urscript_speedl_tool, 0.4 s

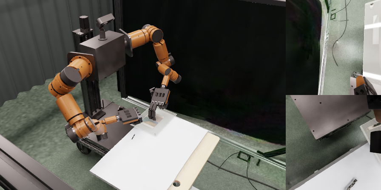R -68 1316 1563, 7 96 29, -97 -1 26, 0, tips -94 -87 134, -86 -94 127, -43 -75 98, -37 -90 42, -19 -109 34. L 130 1319 1742, 16 91 39, 25 35 -90, 151, tips -95 46 167, -185 204 101, -161 228 98, -37 91 43, -18 109 35. Camera 1351, 0 56 83, 100 0 0

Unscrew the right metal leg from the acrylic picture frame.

speedl(in_tool([-0.008, 0.007, 0.001, -0.20, 0.00, -0.64]), a=5) # right
rq_move(255) # right
set_thumb([0.003, -0.001, -0.001]) # right
set_index([0.000, 0.001, -0.002]) # right
set_middle([0.000, 0.000, 0.000]) # right
set_ring([0.000, 0.000, 0.000]) # right
set_little([0.000, 0.000, 0.000]) # right
speedl(in_tool([0.000, 0.000, 0.000, 0.00, 0.00, 0.00]), a=5) # left
rq_move(0) # left
set_thumb([0.000, 0.000, 0.000]) # left
set_index([0.000, 0.000, 0.000]) # left
set_middle([0.000, 0.000, 0.000]) # left
set_ring([0.000, 0.000, 0.000]) # left
set_little([0.000, 0.000, 0.000]) # left
